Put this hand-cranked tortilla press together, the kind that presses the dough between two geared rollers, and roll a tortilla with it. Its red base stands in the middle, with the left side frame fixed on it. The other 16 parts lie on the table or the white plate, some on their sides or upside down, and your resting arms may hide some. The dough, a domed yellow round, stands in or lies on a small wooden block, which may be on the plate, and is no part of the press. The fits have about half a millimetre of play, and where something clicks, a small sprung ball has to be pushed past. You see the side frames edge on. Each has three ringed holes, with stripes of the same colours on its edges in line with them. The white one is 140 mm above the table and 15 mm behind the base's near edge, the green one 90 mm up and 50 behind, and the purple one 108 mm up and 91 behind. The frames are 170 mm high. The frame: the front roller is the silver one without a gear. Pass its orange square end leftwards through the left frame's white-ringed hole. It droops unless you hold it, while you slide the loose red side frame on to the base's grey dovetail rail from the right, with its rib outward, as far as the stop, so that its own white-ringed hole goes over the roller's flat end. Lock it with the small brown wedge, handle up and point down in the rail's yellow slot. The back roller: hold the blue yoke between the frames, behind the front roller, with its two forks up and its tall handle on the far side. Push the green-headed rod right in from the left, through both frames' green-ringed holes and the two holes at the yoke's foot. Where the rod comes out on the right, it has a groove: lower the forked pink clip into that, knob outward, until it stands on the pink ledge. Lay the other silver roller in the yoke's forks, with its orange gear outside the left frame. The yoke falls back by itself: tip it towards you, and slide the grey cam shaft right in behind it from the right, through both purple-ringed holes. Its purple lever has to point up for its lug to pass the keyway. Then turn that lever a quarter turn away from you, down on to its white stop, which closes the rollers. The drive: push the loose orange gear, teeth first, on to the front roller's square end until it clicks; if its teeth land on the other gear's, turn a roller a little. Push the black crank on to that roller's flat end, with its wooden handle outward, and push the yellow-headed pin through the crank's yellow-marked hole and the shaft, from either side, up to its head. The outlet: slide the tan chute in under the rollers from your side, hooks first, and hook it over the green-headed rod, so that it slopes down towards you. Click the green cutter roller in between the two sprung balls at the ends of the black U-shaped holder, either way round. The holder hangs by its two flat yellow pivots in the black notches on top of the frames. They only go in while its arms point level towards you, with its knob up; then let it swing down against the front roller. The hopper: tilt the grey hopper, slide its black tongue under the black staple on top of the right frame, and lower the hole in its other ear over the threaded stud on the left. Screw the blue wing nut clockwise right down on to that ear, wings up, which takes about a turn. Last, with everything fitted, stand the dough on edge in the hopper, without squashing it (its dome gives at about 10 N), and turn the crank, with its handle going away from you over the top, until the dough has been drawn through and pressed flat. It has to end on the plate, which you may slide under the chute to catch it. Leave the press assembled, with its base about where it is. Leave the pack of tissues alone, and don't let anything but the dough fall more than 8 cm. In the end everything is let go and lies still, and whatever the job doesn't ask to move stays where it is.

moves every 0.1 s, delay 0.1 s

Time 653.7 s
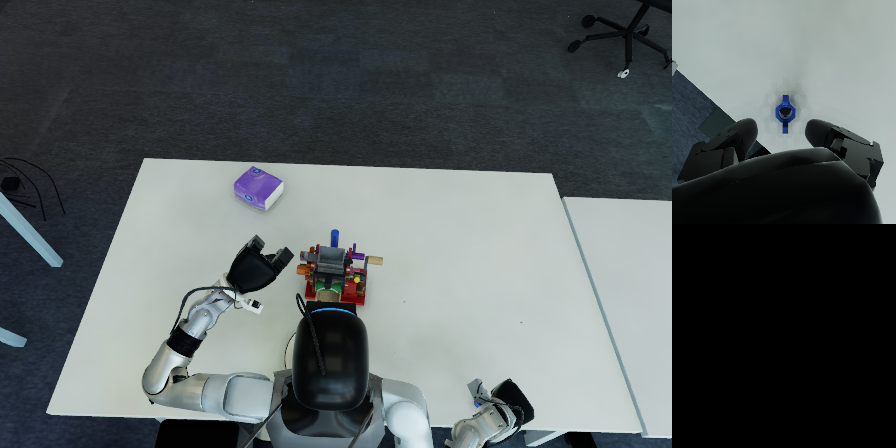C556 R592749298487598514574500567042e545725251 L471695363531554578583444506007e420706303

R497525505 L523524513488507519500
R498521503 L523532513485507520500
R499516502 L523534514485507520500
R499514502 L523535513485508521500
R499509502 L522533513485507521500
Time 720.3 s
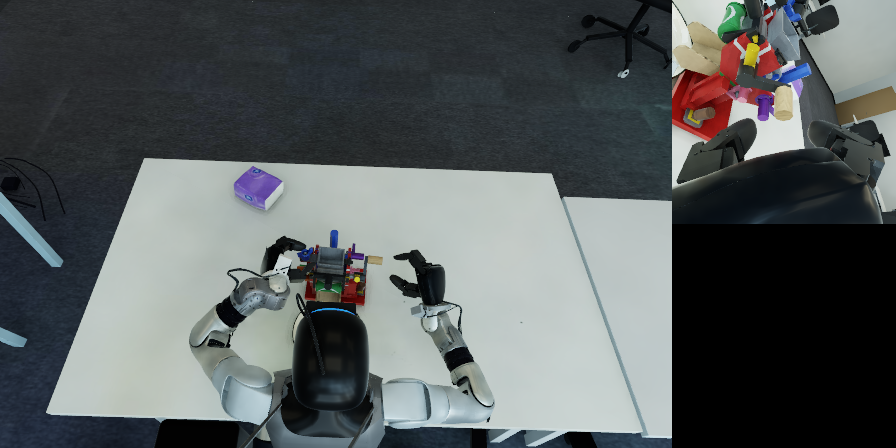C556 R540717368420525554507414550045e573719294 L486715373583536543453502588041e436713324

L495502506502496501500
L494500506502496501500
L494501505501496501500
L494501505501497501500
L494501505501497501500
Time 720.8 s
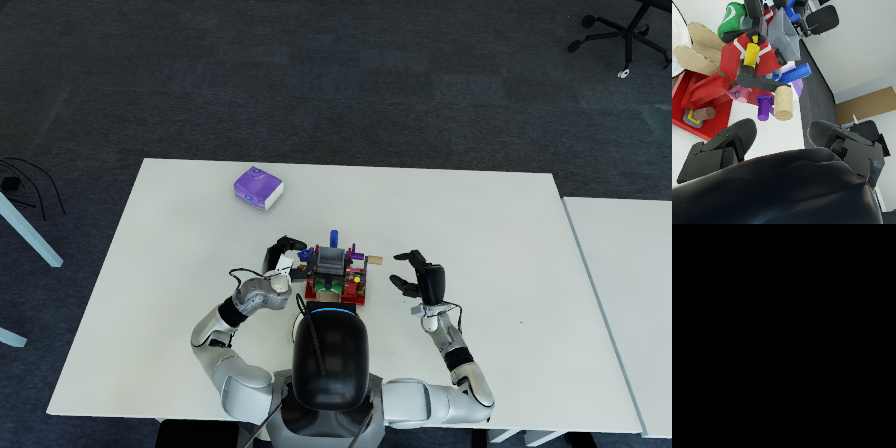C556 R540717368420525554507414550045e573719294 L486715373583535543453502588041e436714324

L494501505501497502500
L493501505502496502500
L493500505502496502500
L493500505502496502500
L493501504501496502500
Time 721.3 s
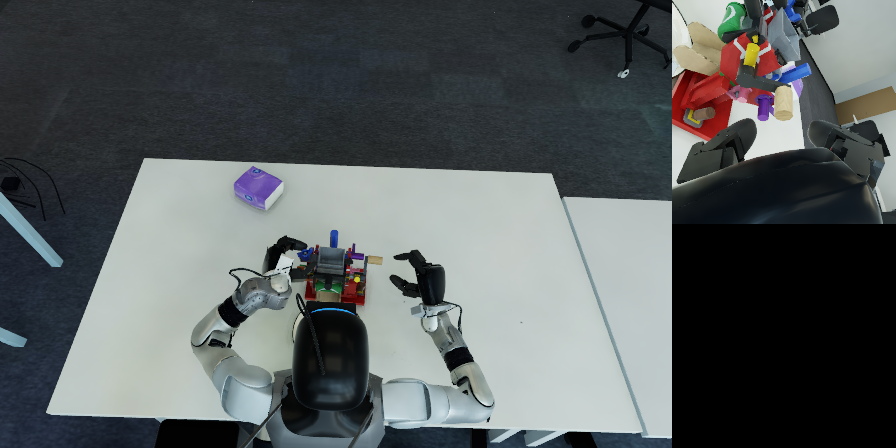C556 R540717368420525554507414550045e573719294 L486715374583535543453502588041e436714324

L494501504501496502500
L494501504501497501500
L494501504501497501500
L495500504501497501500
L494500504501496501500
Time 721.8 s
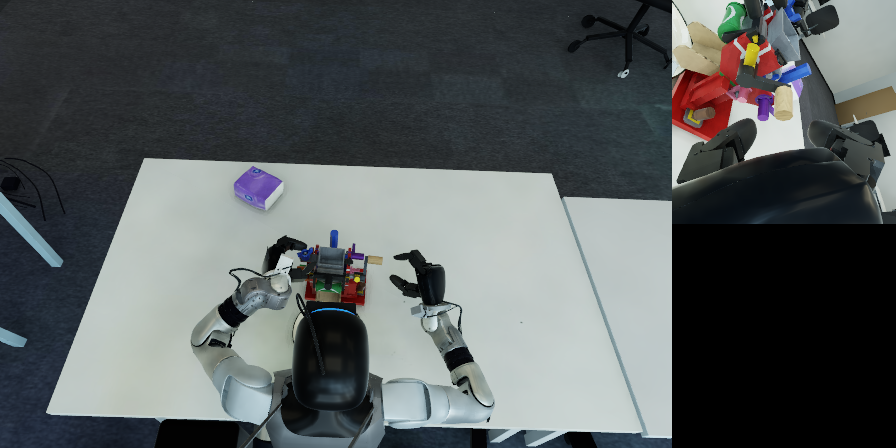C556 R540717368420525554507414550045e573719294 L486715374583535543453502588041e436714324

L494501504501496501500
L494501504501497501500
L495501504501497501500
L495501504501497501500
L494501504501497501500
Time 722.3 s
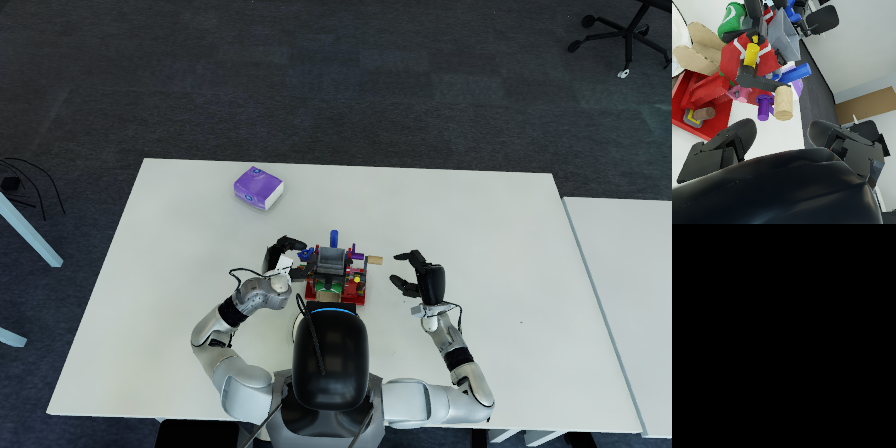C556 R540717368420525554507414550045e573719294 L486715374583535544453502588041e436714324

L494501504501497501500
L494501504501497501500
L494501504501496501500
L494501505502496502500
L494500504502496501500
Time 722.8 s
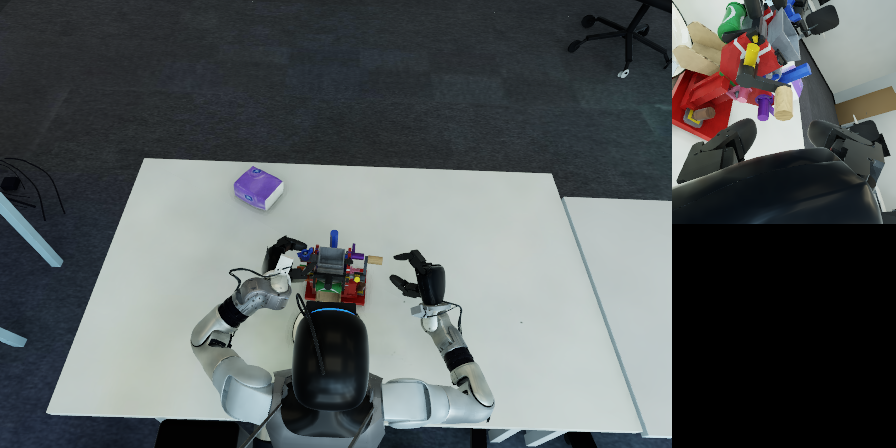C556 R540717368420525554507414550045e573719294 L486715374583536544453502588041e436714324

L495500504501497501500
L496500503
L496500503
L496500503
L496500503
L497500503
L497500503
L497500503
L497500502
L497500502
L497500502
L497500502
L497500502
L497500502
L497500502
L497500502
L497500502
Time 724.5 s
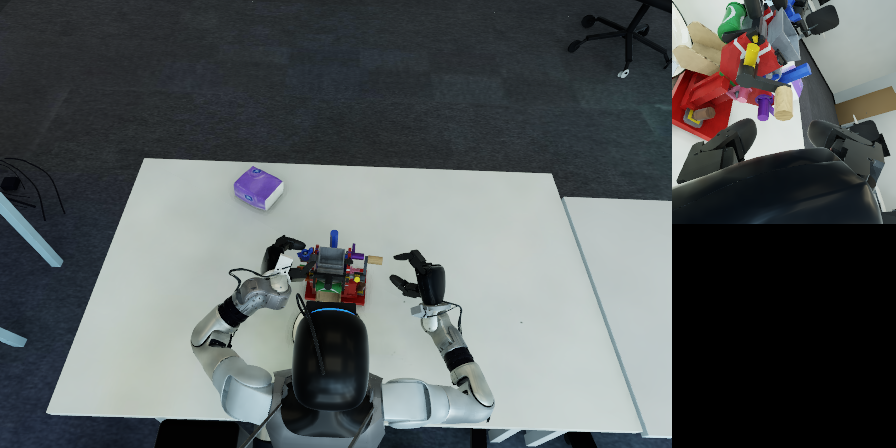C556 R540717368420525554507414550045e573719294 L485715374582536545451501587041e436714324

L498500501
L498500501
L497500501500503500500
L497500501500507500500
L496500502501505501500
L498500502
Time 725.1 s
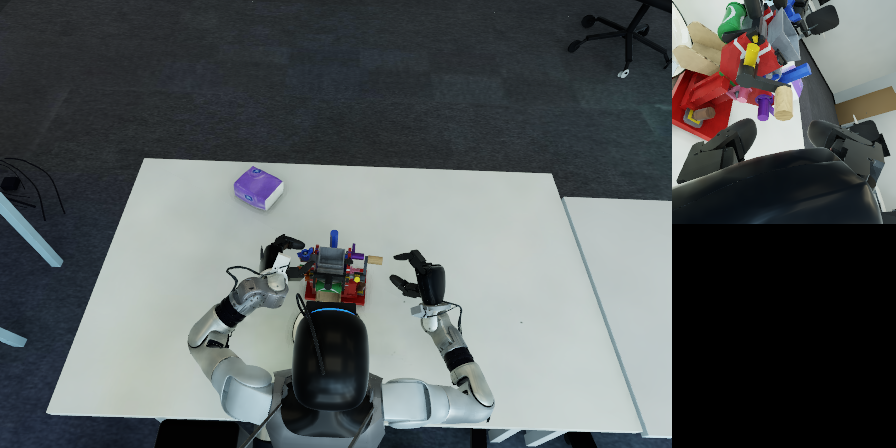C556 R540717368420525554507414550045e573719294 L485715374584536541456501590041e435713323

L499500501500500500460
L499500501500500500460
L499500501500500500472
L499500501500499500484
L499500501500499500484
